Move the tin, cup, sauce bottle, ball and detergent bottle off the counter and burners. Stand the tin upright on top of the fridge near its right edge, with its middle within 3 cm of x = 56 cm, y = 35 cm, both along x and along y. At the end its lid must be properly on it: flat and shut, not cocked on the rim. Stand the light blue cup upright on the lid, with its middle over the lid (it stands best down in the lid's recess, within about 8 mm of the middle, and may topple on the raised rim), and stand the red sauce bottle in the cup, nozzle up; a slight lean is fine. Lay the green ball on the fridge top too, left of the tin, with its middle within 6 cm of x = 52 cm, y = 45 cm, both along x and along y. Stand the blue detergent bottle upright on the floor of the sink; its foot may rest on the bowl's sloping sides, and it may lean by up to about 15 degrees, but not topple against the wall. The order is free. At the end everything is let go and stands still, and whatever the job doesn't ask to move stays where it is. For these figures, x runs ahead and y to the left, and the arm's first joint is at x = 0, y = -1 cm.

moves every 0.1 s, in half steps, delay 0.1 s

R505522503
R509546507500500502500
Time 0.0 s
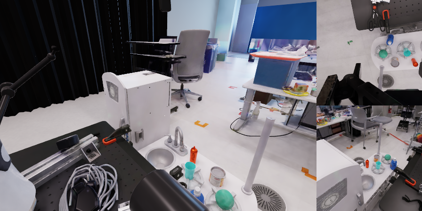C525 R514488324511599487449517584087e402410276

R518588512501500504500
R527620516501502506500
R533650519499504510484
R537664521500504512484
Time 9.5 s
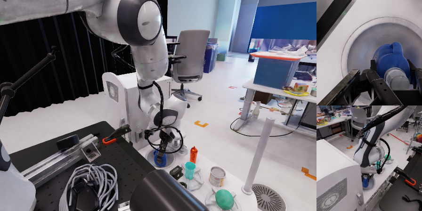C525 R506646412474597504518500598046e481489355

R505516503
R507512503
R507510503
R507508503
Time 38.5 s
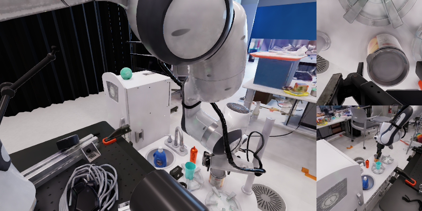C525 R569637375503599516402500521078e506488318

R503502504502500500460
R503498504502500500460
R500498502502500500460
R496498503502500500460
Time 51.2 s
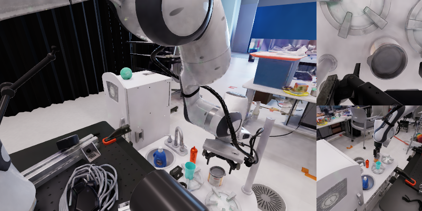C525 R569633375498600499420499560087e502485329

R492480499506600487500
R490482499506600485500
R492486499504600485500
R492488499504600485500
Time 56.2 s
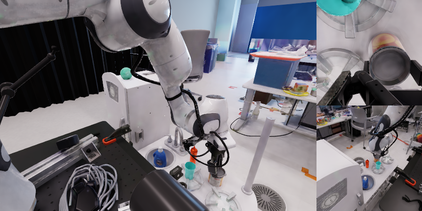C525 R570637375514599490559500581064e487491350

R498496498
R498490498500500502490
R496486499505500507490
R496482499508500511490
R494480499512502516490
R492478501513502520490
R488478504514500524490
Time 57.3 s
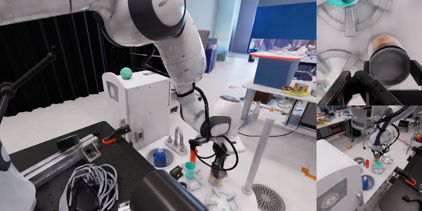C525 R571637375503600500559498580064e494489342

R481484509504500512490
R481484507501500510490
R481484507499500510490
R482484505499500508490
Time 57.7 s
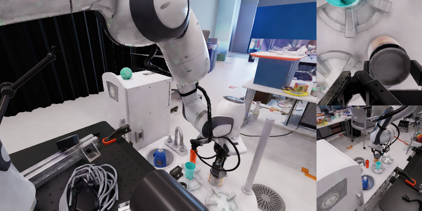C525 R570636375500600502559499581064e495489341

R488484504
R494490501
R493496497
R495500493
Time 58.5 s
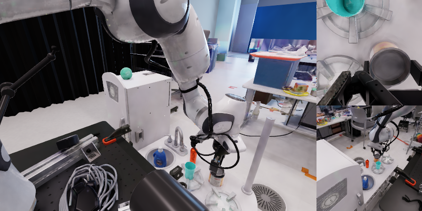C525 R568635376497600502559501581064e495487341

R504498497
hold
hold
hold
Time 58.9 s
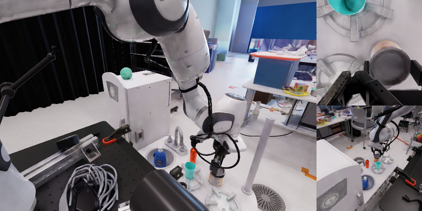C525 R568634376497600501559501581064e494487341

hold
R502502502
R504502501
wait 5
R502504502
R506504501497502496490
R507506503
R507508503
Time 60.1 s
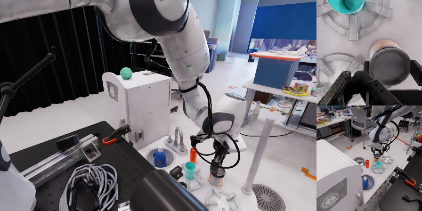C525 R569634376498600501559500581064e494486341

R505512503
R504516501
R506518499
R506520501
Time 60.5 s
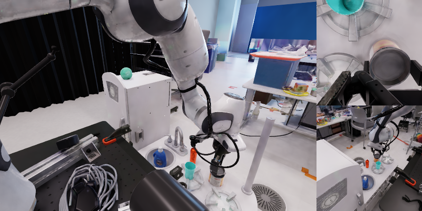C525 R568634376498600501559500581064e494487342

R508520503
R509520505
R511518506
R511518506
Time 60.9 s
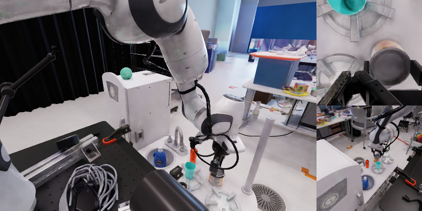C525 R568636375498600500559501581064e494488342

R513516506
R513516506
R513514506
R511512506
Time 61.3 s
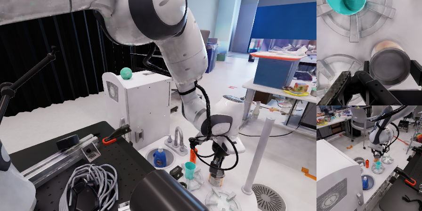C525 R568637375498600500559501581064e494488342

R511512506
R511512505
R509512505
R506510501
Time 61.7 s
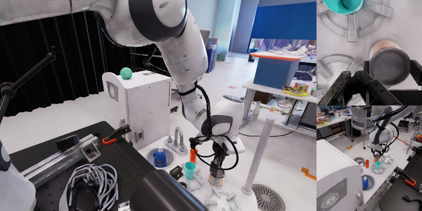C525 R569637376499600501560500580064e494489342

R502508502
hold
hold
R498496498
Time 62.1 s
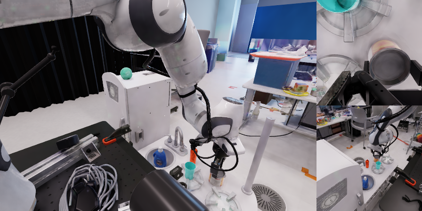C525 R570639376500600501560500580064e494492342

R497496496
R497496496
R497496496
R497496496
R496496499
R496496499
R496496499
R496496499500500500514
R496496499
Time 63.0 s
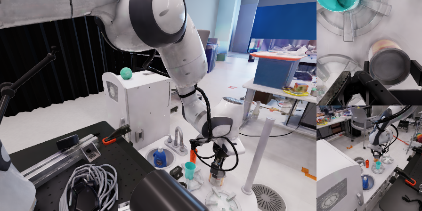C525 R570639376500600500560500580064e494492342

R496496499500500500508
R496496499
R496496499500500500495
R496496499
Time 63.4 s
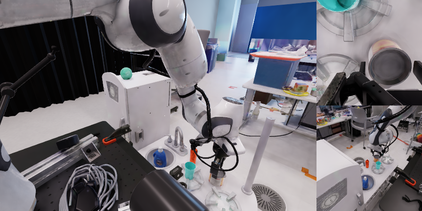C525 R570639376500600500560500580073e494492342

R498496498
R498496500
hold
hold
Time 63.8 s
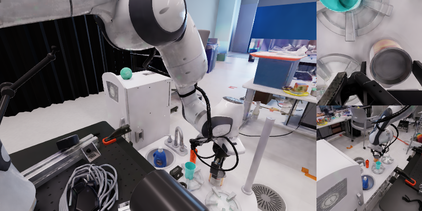C525 R569638376500600500560500580072e494491342

hold
hold
hold
R502502502500500500516
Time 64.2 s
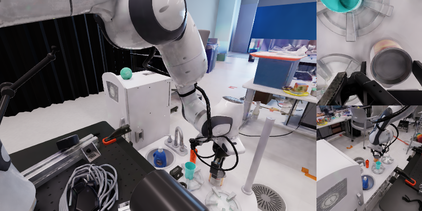C525 R569638376499600500560500580072e494490342

R502502502500500500516
R502502502500500500513
hold
hold
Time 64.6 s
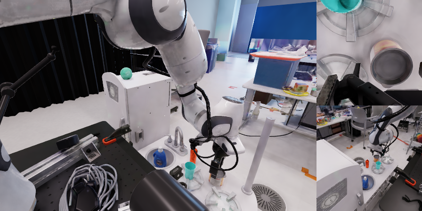C525 R569638376499600500559500580087e494490342

hold
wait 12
R502514500500522500500
R502526498500546500500
R504544497500550500500
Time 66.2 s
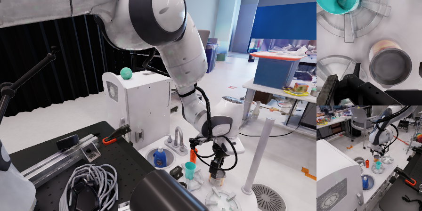C525 R569639376500600500566500575087e494493342

R504558497500544500500
R506556499500528498500
R506548501500516498500
R508530503500508498500
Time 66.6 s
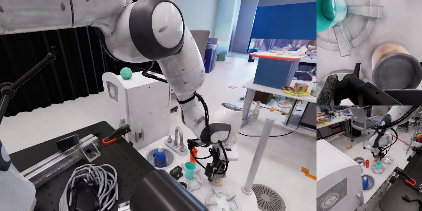C525 R569645375499600500578501563087e493498341

R509516505
R509504505
R507498503
R504498501
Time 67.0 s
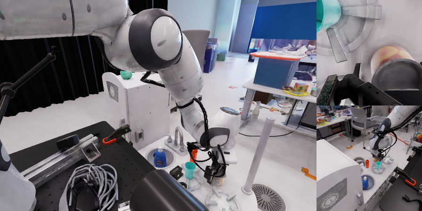C525 R569649376500600500579500561087e492503341

hold
R502500500500500500460
R500502500500500500460
R500502498500498500460
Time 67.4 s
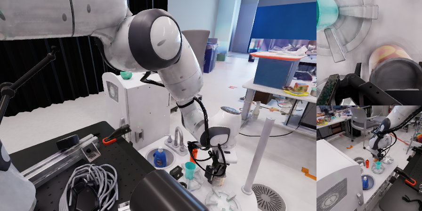C525 R570648376500600500580500560080e492503341

R500502498500498500460
R500500498500498500460
R500500498500498500460
R500500498500498500460e507498491
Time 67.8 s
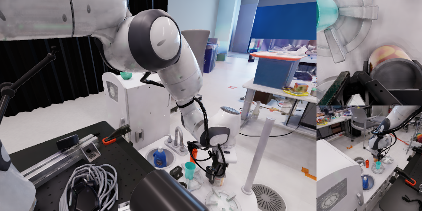C525 R570648376500600500580500560066e492503341

R487476492
R473454484
R464406491
R456360504
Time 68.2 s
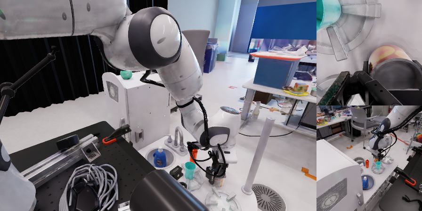C525 R569647375500600499579500561066e492500342

R444320520e477292534
R430294530
R412288533502498502490
R401290526500496502490
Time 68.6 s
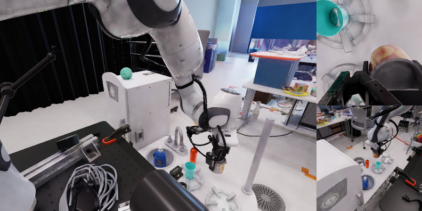C525 R567624381501600501579499561066e489478346

R390298522
R386306520
R378312526
R375318530497500505490
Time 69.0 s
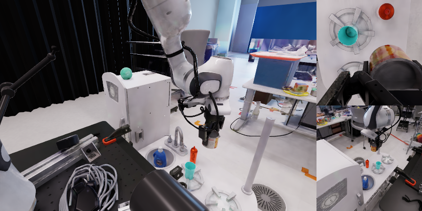C525 R558601387502600501577498563066e480456348

R372324537
R372330541
R371338545498500502490
R372346549
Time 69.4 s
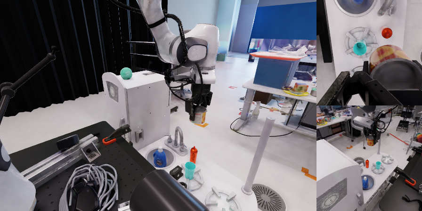C525 R542574399501600501576499564066e465436347

R369356555498498502490
R369364561
R369374569
R369384575498498500490
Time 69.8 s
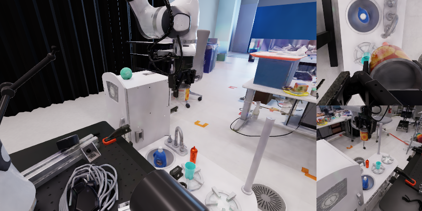C525 R527557410499600501575500566066e455426343

R372400583
R378410592
R382428606
R384444618497500496490
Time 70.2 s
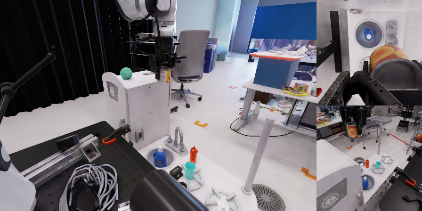C525 R508543425498600501574500567066e446421340

R388472619
R394498620
R418534605497500496490
R436562592
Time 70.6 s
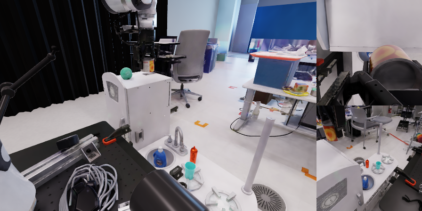C525 R487538444498600502574500568066e441424345

R466578561
R486582540
R498566527
R503548522
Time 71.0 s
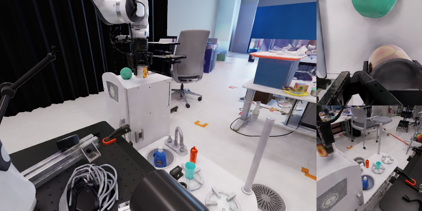C525 R483549450499600498573502569066e439430352

R501524522506502497490
R499508520506502499490
R499500518506502499490
R498498516506504499490
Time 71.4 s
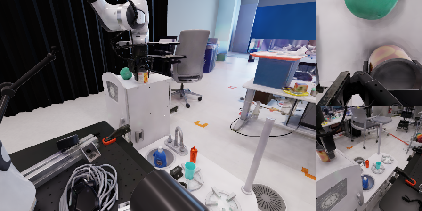C525 R483554450500600497573502569066e440433355

R498498514506504499522
R498500514506504499522
R498500512506502499522
R499500508504502499515
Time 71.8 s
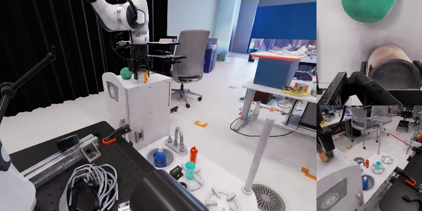C525 R483553452500600499573501568080e440433355

R500500502502500500507
hold
hold
hold
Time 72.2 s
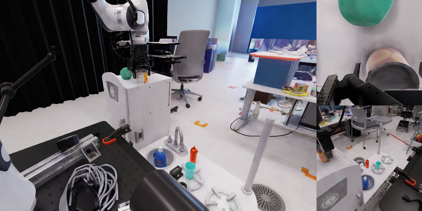C525 R483553453500600500574500567087e440433355

hold
R499476496
R499450496
R499404496
R499366492
R514376468
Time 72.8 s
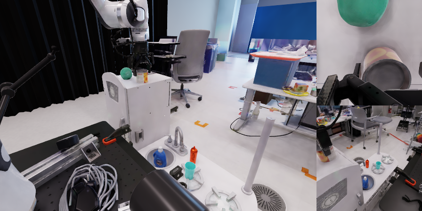C525 R484548454501600502573498568087e440431353

R531402445
R560474409494502503500
R579536377492500503500
R587584360492498503484
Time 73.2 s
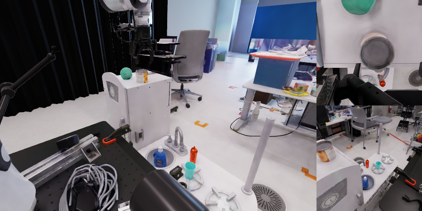C525 R489535450501600503574498567087e441426347

R587604360496498501484
R580610365498496502487
R573610372
R569614379
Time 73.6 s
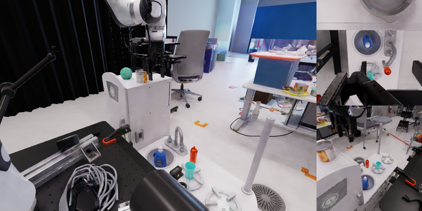C525 R506553428501600499574500567071e448426345

R570618385
R569622389
R569626391
R568630395
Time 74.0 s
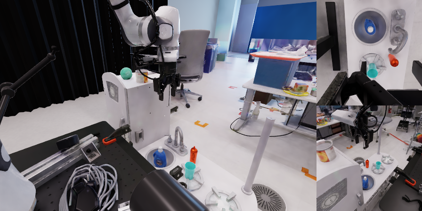C525 R516568413500600499574500567071e454429346

R568632397
R567636402
R567638405
R564640412
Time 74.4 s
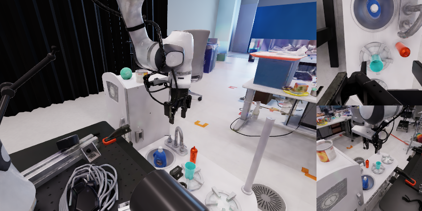C525 R527588396500600499574501567071e465437348

R563638420
R560626437
R553616450
R544592467
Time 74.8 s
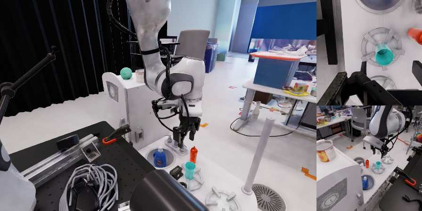C525 R535607382500600499574501567071e476449348

R536572481
R523546495
R516524502
R511510506
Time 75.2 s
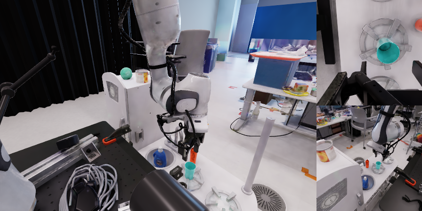C525 R539617378499600499574501567071e482458348

R509504505
R506502501
R506504499
R504504497
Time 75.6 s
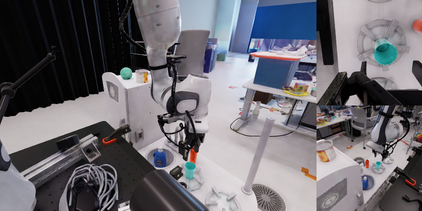C525 R539618379500600500574500567071e483459348

R504504497
R504502497
R504502497
R502500498
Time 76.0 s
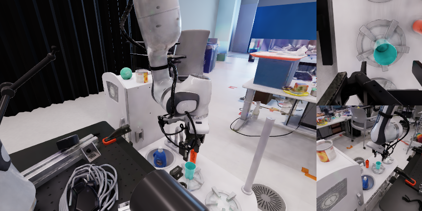C525 R539618379499600500573500568071e483459348

R501500496
R501498496
hold
hold
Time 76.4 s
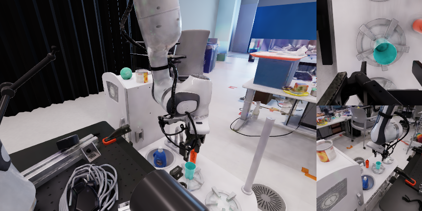C525 R540618379500600500573500568071e483460348

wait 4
R496516501
R496534503
R496560503
R499580504
